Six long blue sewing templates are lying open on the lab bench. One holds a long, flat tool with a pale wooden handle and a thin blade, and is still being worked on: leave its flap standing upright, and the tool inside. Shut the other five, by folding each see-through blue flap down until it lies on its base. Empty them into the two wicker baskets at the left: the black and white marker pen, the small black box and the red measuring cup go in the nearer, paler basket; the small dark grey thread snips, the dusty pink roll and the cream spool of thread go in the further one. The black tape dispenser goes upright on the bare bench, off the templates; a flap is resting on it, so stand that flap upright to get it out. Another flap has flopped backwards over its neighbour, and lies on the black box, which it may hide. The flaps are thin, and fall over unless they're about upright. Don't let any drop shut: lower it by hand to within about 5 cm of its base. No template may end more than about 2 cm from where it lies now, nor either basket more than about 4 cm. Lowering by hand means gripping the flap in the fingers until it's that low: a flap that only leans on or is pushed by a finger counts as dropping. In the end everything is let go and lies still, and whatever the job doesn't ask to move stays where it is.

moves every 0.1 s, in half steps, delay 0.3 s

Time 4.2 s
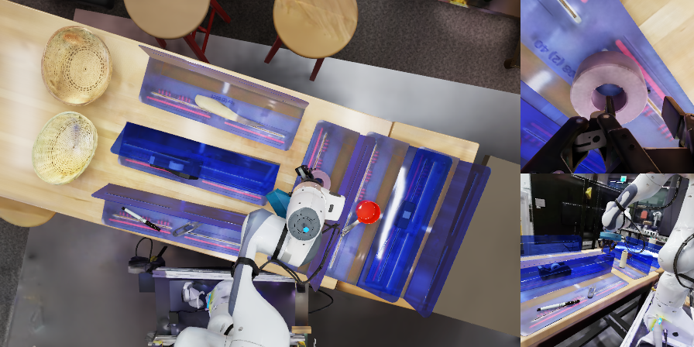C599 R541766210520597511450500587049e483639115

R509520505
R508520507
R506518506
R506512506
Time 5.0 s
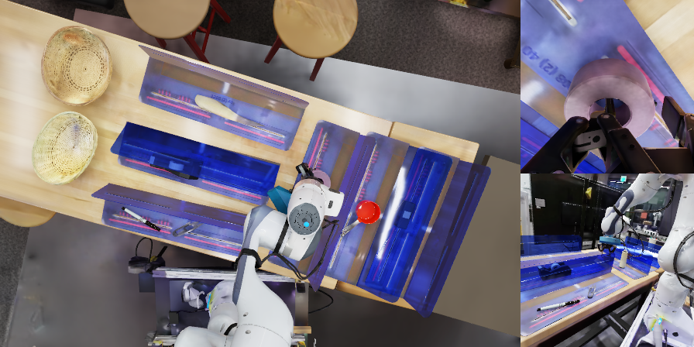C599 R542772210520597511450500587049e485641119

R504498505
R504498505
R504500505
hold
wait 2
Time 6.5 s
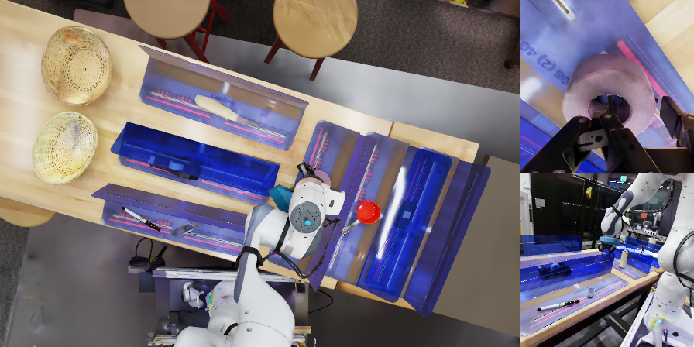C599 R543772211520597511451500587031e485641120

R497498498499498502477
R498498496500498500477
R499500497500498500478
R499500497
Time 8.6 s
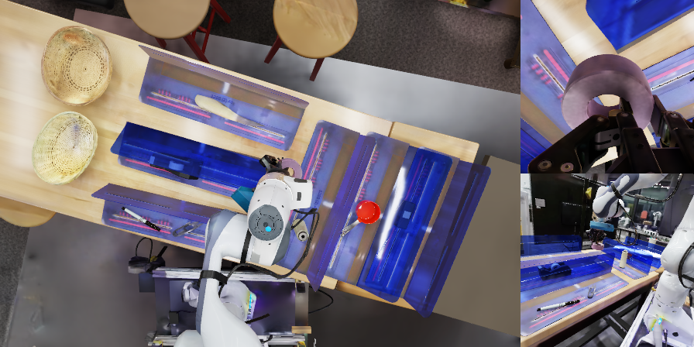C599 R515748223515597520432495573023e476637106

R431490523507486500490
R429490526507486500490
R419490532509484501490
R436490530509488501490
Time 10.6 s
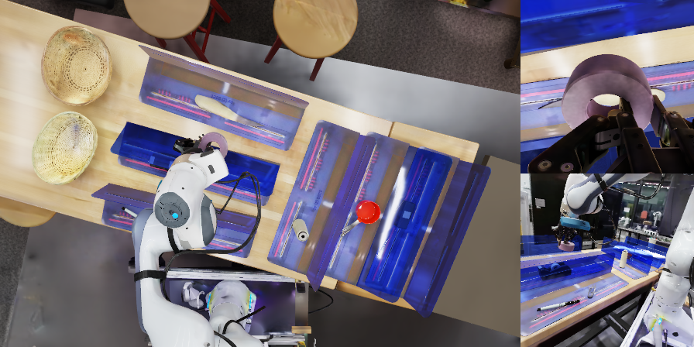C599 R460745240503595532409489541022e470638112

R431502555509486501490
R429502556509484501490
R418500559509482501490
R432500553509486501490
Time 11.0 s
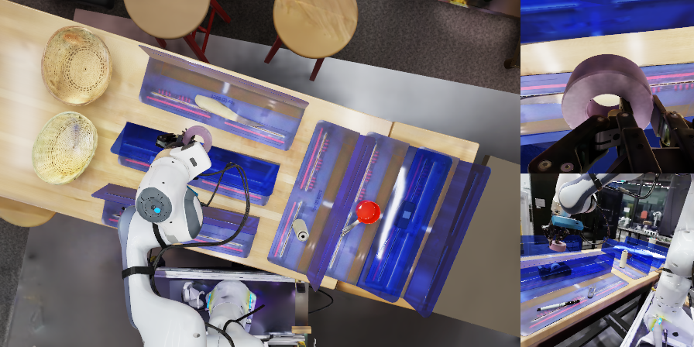C599 R448745244499594533407487534022e469639116

R430500554509486501490
R428500558510484499490
R417500561510482499490
R431502555510486499490
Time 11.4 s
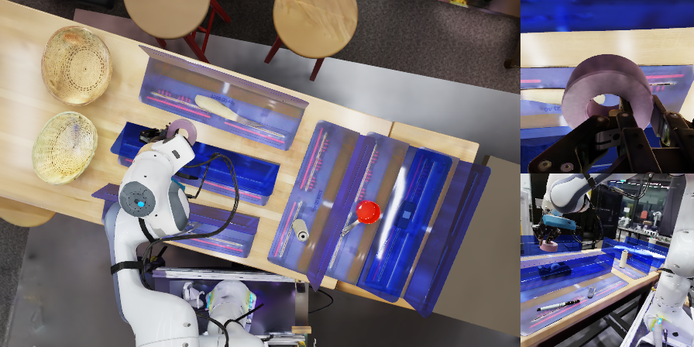C599 R437744248496594535405486527022e467640120

R429502556510486499490
R425502558510484499490
R416500562510482499490
R431502555510486499490
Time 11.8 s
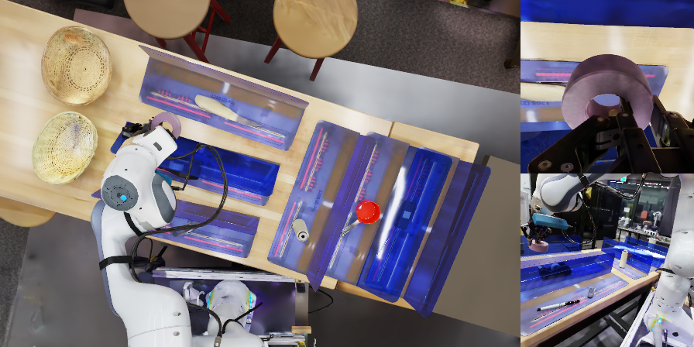C599 R427744252492593536403485519022e466642124

R429502556510486499490
R426504557510484499490
R414502561510482499490
R430502554509486501490
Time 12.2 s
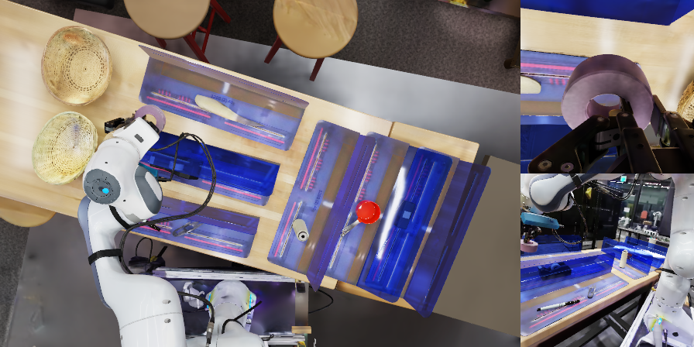C599 R416743257490592537402484511022e464645130

R427502555509486501490
R423502557507484500490
R415500560510482499490
R429502551508486498490
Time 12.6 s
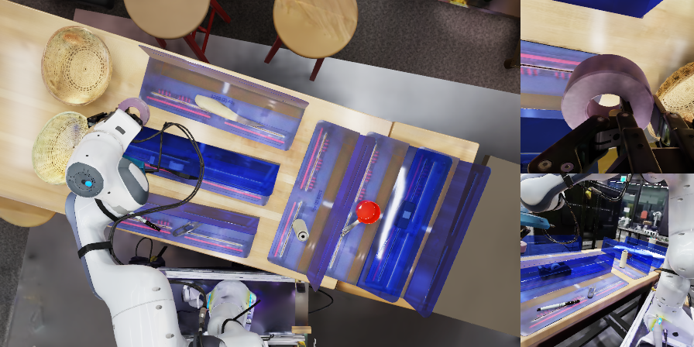C599 R405743261486591539401483503022e461648135

R426506552505486499490
R423506553505486499490
R416506558505484499490
R433506552506488497490
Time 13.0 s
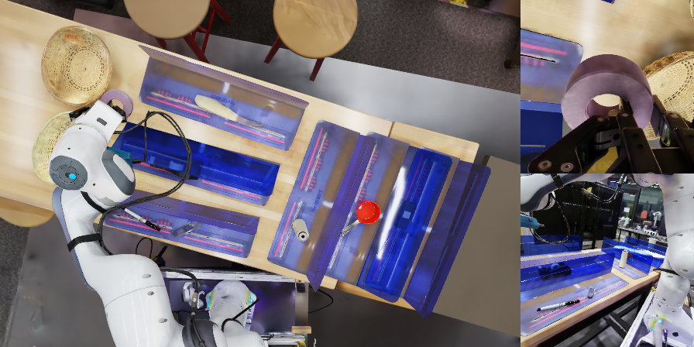C599 R392742266482590540402483494022e458653141

R430512554505490499490
R427516555505492499490
R416520558505492499490
R433518552505494499490
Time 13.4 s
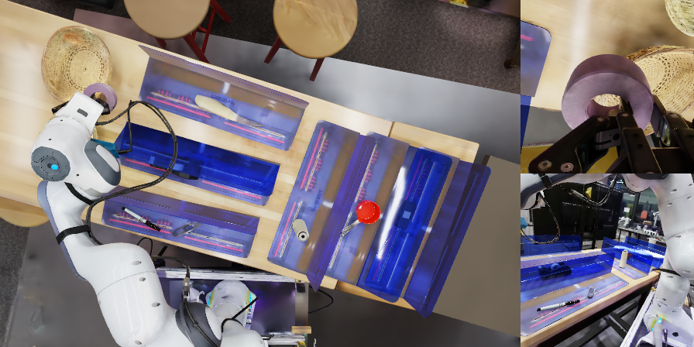C599 R382742269479589540402483488022e454658145

R430526554505496499490
R430530557
R423534562
R440530556
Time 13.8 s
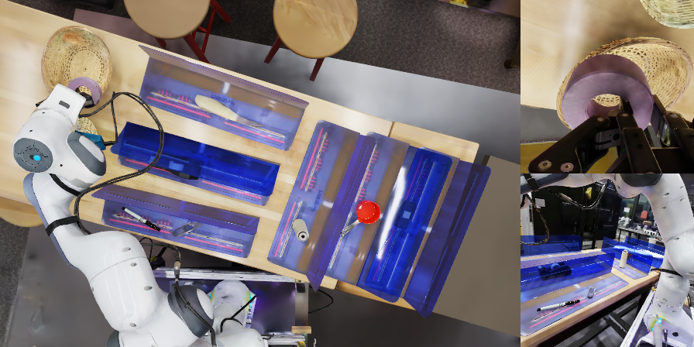C599 R371744273477589539403482483022e450665151

R446544557505504499490
R455554557505504499490
R466552554505506499490
R476556551505506499490
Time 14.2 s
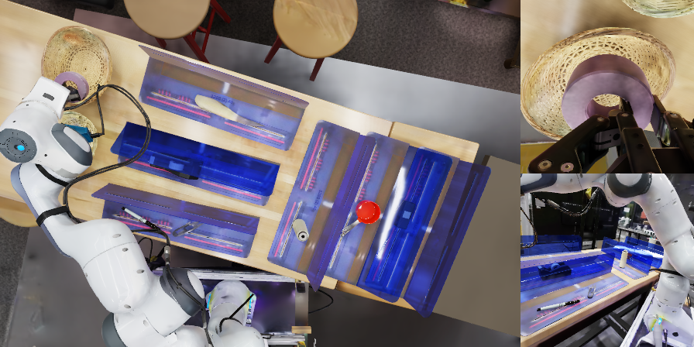C599 R361748277476589539404482480022e444673155

R485552547506506497490
R494548543506506497490
R499540538506506497490
R502530533504506498490
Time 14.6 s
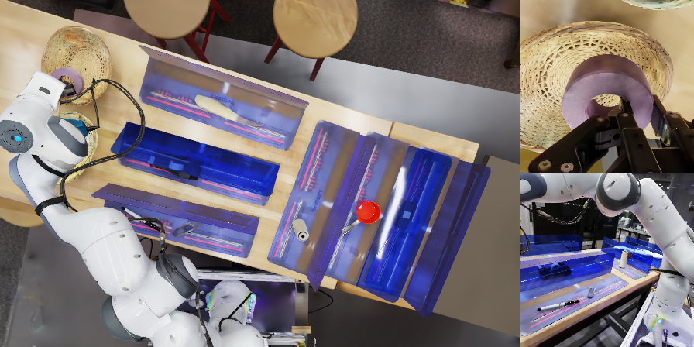C599 R356756280475589539404482480022e440682159

R502524529504506498490
R503522527505506499490
R501522526505506499490
R504526525506506497490
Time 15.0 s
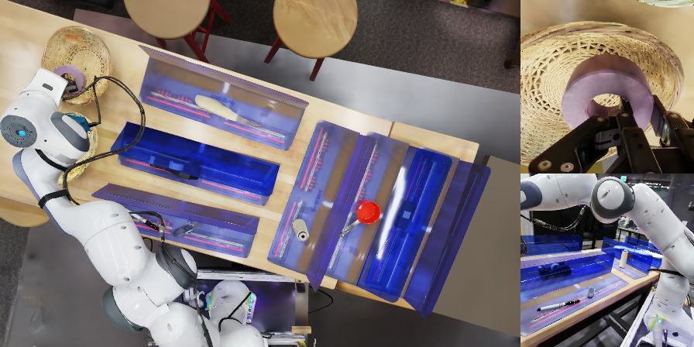C599 R355760283476589539404482480022e438687161

R503526527506506497490
R504522525506506497490
R504516525505506499490
R505510524505506499490
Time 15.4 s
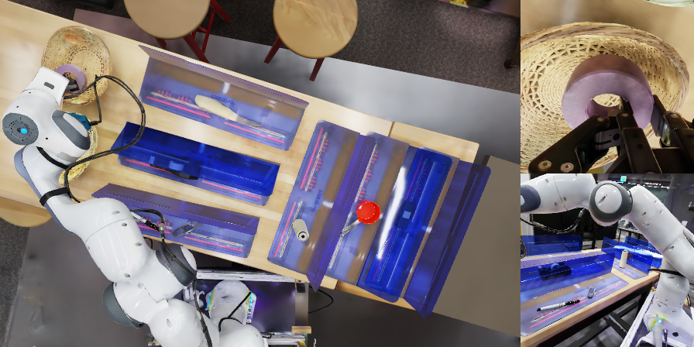C599 R355763283476589539404482480022e438690162

R506508522505506499490
R507506520505506499490
R506508517505506499490
R505508515504504498490
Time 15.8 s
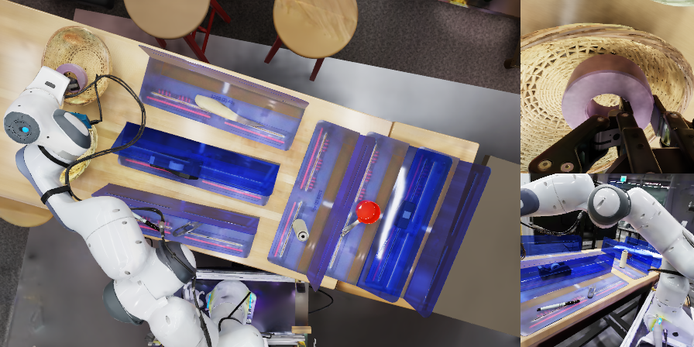C599 R354764284476589539404482481022e437692162

R503506511
R500502507
hold
hold
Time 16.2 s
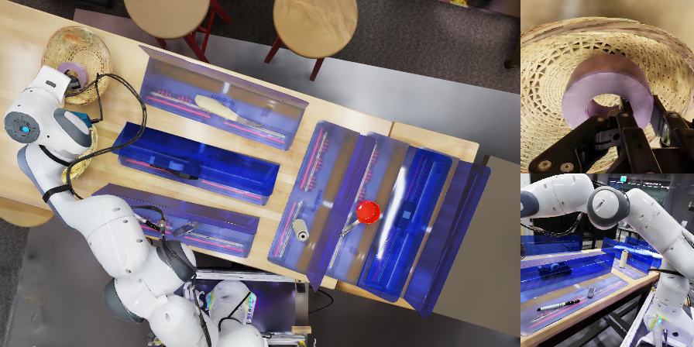C599 R355765286477589541403484482022e437693162

hold
hold
hold
hold
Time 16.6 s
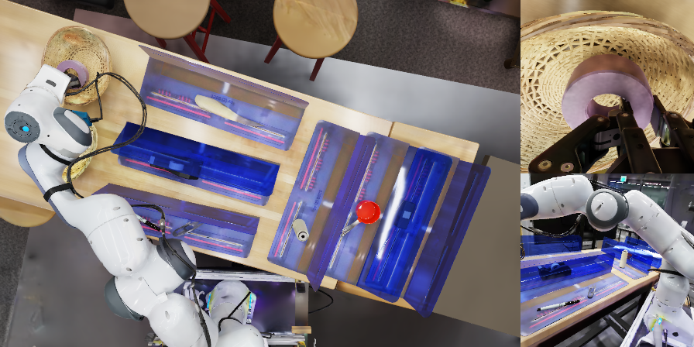C599 R355765287477588541403484482022e437694163

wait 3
R502502497500500500519
R502502497500500500519
R508474486500500500519
R514444476500500500511
R527424453498506499500
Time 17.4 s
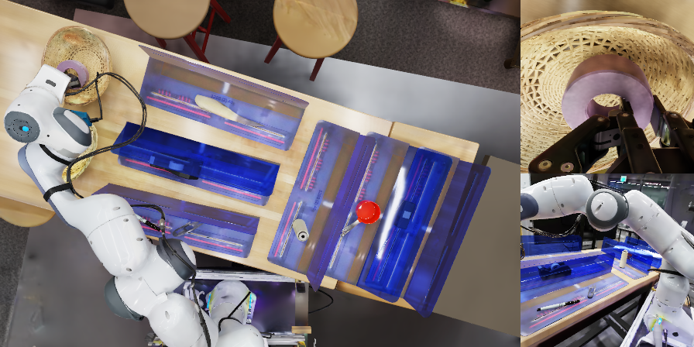C599 R355765286478588541403484482030e437694162

R542412434498510499500
R558424416497518498500
R568442403495520497500
R574458395495524497500
